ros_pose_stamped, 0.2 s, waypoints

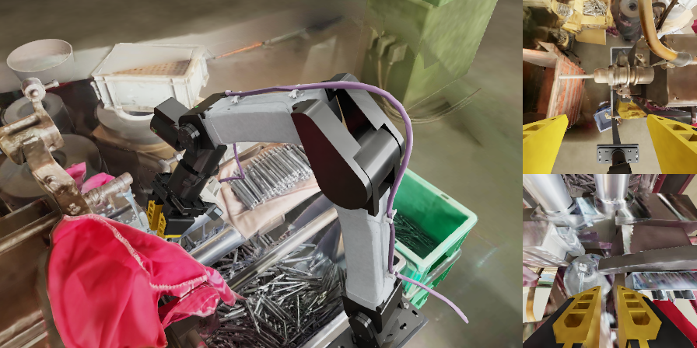R 345 -124 108, 3 65 -76, -100 3 -1, 16. L 280 353 296, 46 -1 -89, 0 -100 1, 93. Camera -102 4 706, 53 -43 -73, -63 -78 -1
right_pose: {position: {x: 0.3445, y: -0.1243, z: 0.1082}, orientation: {x: -0.656, y: 0.671, z: 0.237, w: 0.251}}
right_gripper: {position: 0.0158}
left_pose: {position: {x: 0.2799, y: 0.3532, z: 0.2963}, orientation: {x: 0.971, y: 0.000, z: 0.238, w: 0.007}}
left_gripper: {position: 0.0930}

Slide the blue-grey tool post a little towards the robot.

right_pose: {position: {x: 0.3147, y: -0.1239, z: 0.0986}, orientation: {x: -0.653, y: 0.677, z: 0.265, w: 0.213}}
right_gripper: {position: 0.0163}
